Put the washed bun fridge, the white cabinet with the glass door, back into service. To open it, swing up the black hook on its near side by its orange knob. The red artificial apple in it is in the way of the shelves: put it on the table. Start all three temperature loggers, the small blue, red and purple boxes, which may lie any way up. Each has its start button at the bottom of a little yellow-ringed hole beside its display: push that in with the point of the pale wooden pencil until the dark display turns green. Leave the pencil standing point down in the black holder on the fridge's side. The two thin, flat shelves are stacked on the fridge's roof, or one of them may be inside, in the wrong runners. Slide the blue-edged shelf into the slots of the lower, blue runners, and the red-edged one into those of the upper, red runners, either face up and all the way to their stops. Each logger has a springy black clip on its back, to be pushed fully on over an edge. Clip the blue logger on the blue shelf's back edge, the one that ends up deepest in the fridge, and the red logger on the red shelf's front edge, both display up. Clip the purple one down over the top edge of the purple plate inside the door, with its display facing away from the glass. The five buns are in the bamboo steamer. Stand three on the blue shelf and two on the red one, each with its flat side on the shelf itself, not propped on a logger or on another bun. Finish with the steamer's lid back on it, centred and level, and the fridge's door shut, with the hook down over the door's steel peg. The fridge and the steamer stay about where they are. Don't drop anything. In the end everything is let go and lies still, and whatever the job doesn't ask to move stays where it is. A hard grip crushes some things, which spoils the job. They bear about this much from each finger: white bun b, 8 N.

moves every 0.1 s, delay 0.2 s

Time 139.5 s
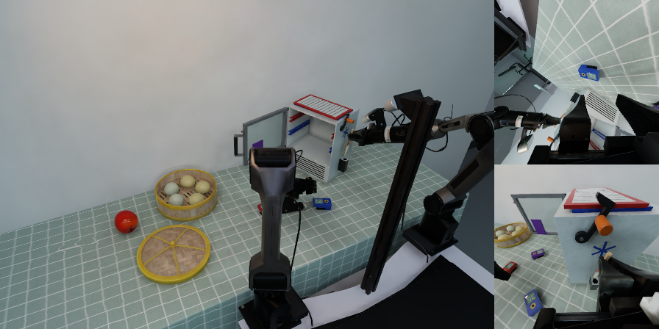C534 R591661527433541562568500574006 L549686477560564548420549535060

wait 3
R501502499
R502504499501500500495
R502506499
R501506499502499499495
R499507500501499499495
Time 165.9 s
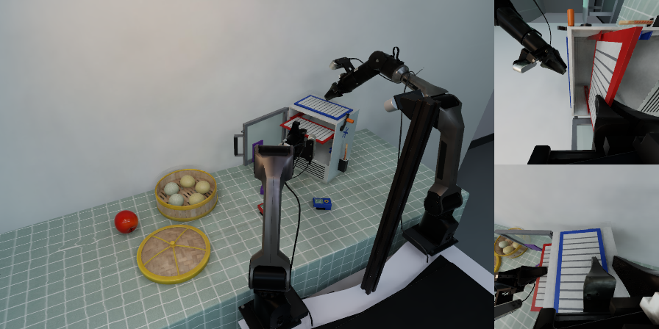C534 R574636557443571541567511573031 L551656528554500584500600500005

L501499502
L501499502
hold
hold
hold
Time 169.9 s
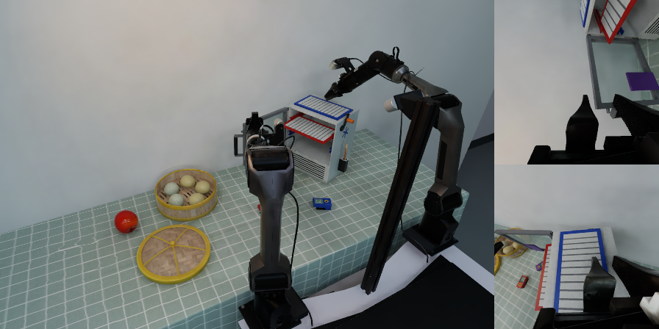C534 R574636557443571541567511573031 L502642512495516599504599485050

L470514482489489494500
L471518480488489492500
L471522478486489490500
L478519482489491492500
L479521481488491490507
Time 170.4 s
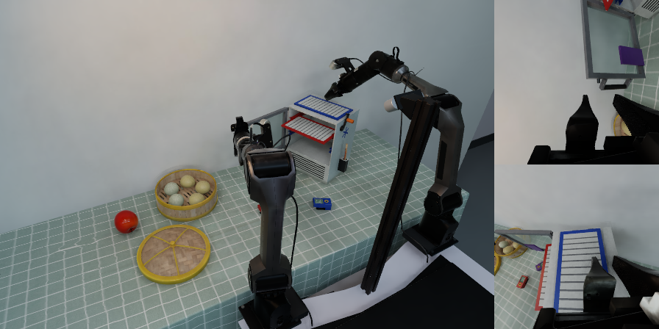C534 R574636557443571541567511573031 L489647505481531593517595472050

L477524479487490488507
L474529477485488486500
L472531476484487485500
L473530478485487484500
L474528479485486484500
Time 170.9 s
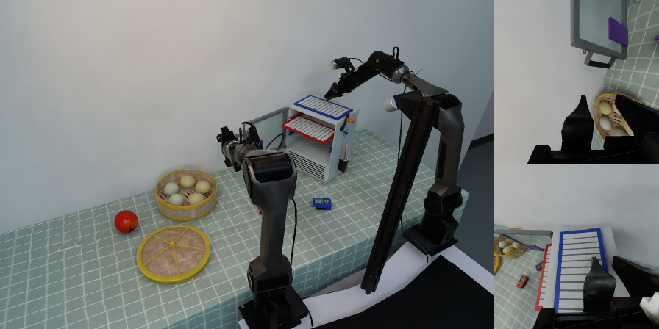C534 R574636557443571541567511573031 L479656496474550582536584460056

L476529482485487484507
L478532483485488483507
L482534486486490481500
L486534488487492479500
L490532493489494478500
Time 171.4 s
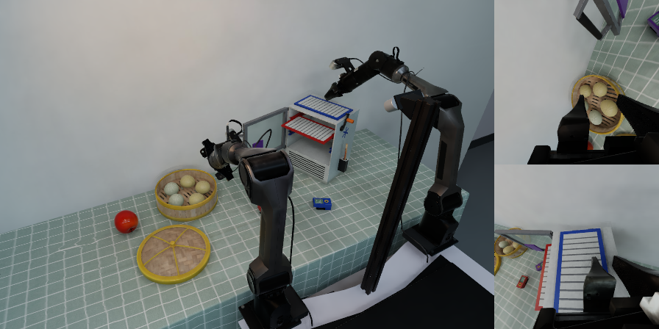C534 R574636557443571541567511573031 L468666487474570566561565455063

L493531497490496477500
L495528501493498476500
L496527504495499475500
L496524508497500475500
L495523511499501474500
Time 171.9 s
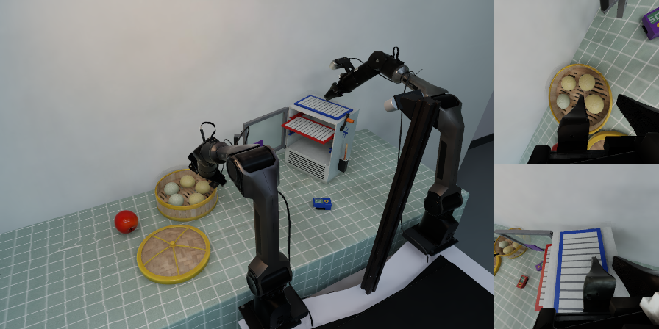C534 R574636557443571541567511573031 L463678486493583556580538454063

L493520513502501475500
L493517513504502478500
L495512511504502482500
L497509510504502485500
L497507508504502488500
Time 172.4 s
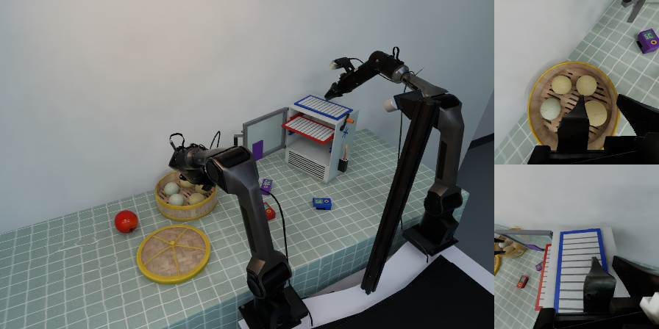C534 R574636557443571541567511573031 L458685490516580558589513457063

L497506507504502490500
L497505506504502492500
L498505506504502492500
L498505506504502492500
L499504505504502492500
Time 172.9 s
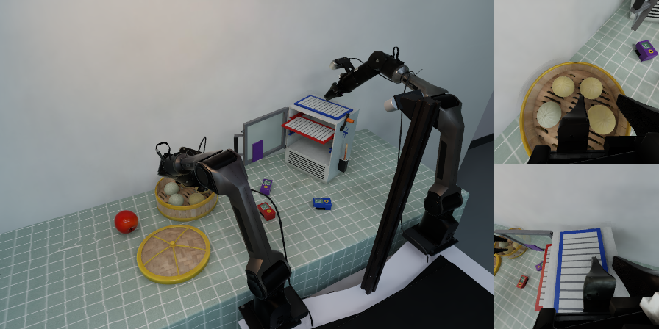C534 R574636557443571541567511573031 L455688492525575561590505458063

L501503504503502494500
L503502502502502496500
L503501502501502498500
L504501502501502498500
L504501502501502498500
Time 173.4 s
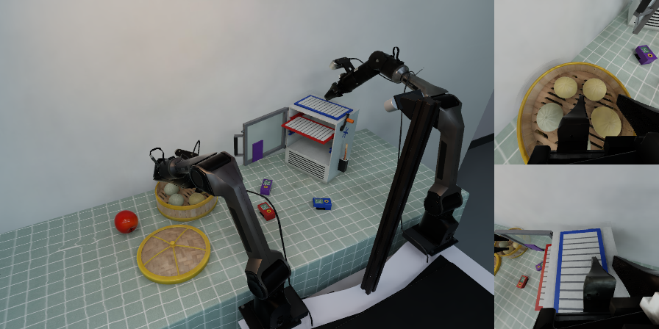C534 R574636557443571541567511573031 L454689493528572563591502458063

L503501501
hold
hold
hold
hold
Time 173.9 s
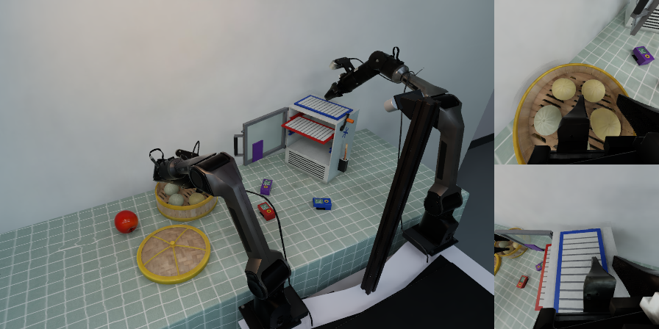C534 R574636557443571541567511573031 L455689493531571564590500456063

hold
L501507505
L503514509500501500500
L503513509
L503513510
L503511512
L503509512
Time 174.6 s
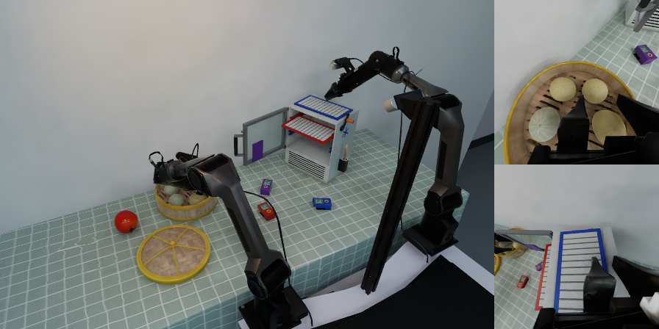C534 R574636557443571541567511573031 L456693495532571563590499455063

L502508511
L502507510
L502507509
L502507509
L502507508
